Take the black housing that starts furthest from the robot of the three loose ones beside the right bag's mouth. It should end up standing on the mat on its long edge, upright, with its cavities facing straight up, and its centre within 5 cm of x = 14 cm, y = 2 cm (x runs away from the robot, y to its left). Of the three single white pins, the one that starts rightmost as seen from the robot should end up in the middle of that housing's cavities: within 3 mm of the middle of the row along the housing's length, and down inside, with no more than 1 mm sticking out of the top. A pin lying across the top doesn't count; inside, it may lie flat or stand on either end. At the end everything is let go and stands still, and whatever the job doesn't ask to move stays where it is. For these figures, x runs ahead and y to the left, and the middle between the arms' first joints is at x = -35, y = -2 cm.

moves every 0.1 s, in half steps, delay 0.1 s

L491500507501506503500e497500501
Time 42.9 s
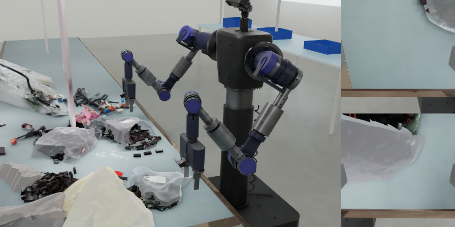C520 R438692798499600499465501594090e490676826 L519691578500600501465499594090e573677592

L465500526504520506500e488496504
L432504552509540512500e478494507
L405504581511558517500e473490511
L390500611513570522500e465488515
L385494642518578528500e462486518
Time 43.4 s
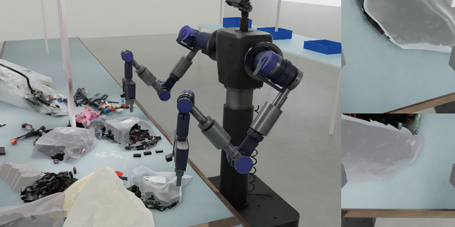C520 R438692798499600499465501594090e490676826 L503692593491599509502491600090e569676593

L388488664519580530500e458484521
L400482679520582533500e458482523
L417474685522580533500e458482523
L434468683522572533500e458480521
L451466672521564531500e463480521
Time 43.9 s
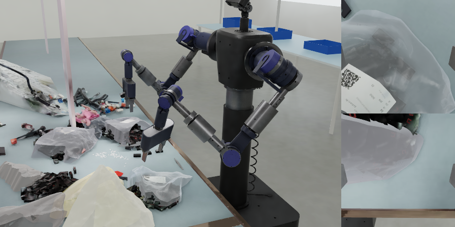C520 R438692798499600499465501594090e490676826 L476688640480589540575487565090e559672599

L467466650520554528500e465482519
L479468622517542523500e473484516
L487476589513530517500e479486512
L491484548507516511500e487492506
L495492513501506503500e493496502
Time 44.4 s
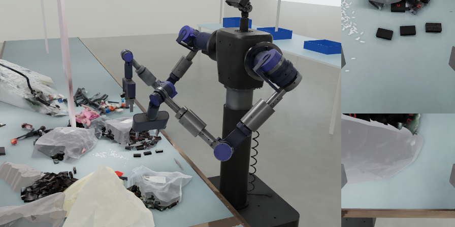C520 R438692798499600499465501594090e490676826 L470681675483577561596499527090e552668603

L496496499
L495498496
L498498495
L498496495
L497498497
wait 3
L497506509500502500500e498498499
L492524535502510501500e488490498
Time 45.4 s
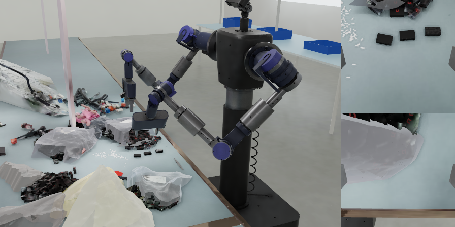C520 R438692798499600499465501594090e490676826 L469681676484577562597500525090e550667604

L484548562503520499500e474478497
L476568572503524499500e462466499
L471582564501520498500e458462498
L465590545498514499500e460460498
L460586524497508501500e464464500
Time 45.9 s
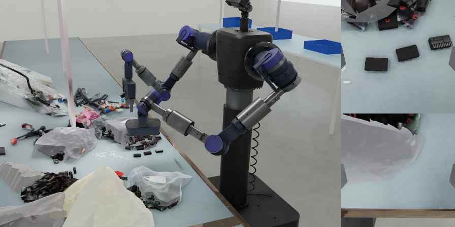C520 R438692798499600499465501594090e490676826 L464698693496576565600499507090e543660604

L462568505e472470501
L474540497e483482500
L488514498e494494498
hold
hold
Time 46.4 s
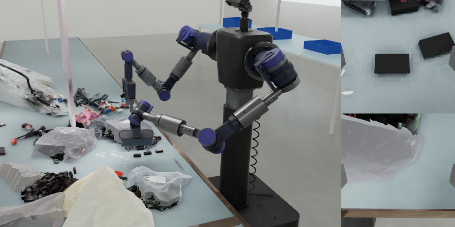C520 R438692798499600499465501594090e490676826 L457710695498576565600499505090e537654604

hold
hold
L500504500499500502463
L498506499499500502463
L498506499500500500481
L498506499500498500495
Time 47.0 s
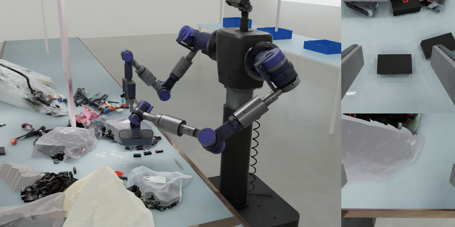C520 R438692798499600499465501594090e490676826 L457710695497576565600500505056e537654604

L498504499
L498506499
L498506499
L498504499
L498504499
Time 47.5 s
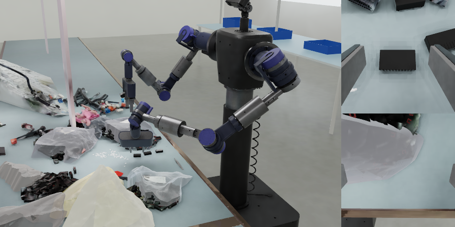C520 R438692798499600499465501594090e490676826 L456712694496576564600500506054e537655604

hold
L500504500
L498504499
L498504499
L498504499
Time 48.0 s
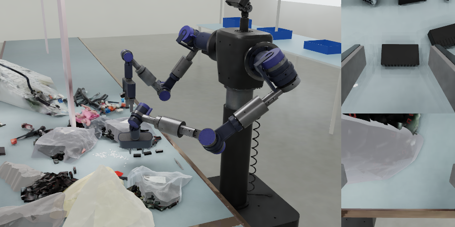C520 R438692798499600499465501594090e490676826 L455713693496577564600500506054e537655604

L498504499
L498504499
hold
hold
hold
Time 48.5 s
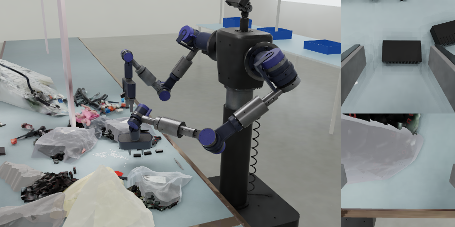C520 R438692798499600499465501594090e490676826 L455714692496577564600500507054e537655604

hold
L501502503
L502502505
L502500505
L503502503
L503502503
L502502505
L501502504
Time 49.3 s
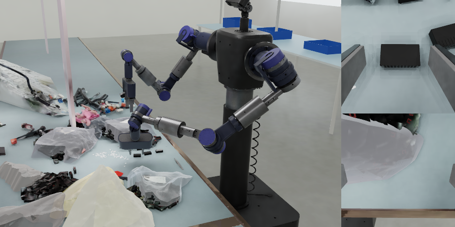C520 R438692798499600499465501594090e490676826 L456714694496577564600500506054e537655605

L501502503
L501504503
L502506501
hold
L500504500
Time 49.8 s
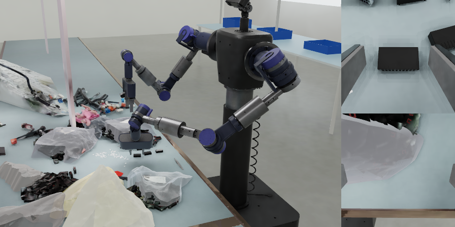C520 R438692798499600499465501594090e490676826 L456715694496576564600500506054e538655605

L500504500
L500504500
L500506500
L500504500
hold
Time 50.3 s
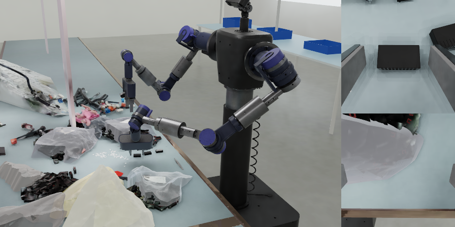C520 R438692798499600499465501594090e490676826 L456716694496577564600500507054e538655605

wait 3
L499502502
L499504502
L500504500
hold
hold
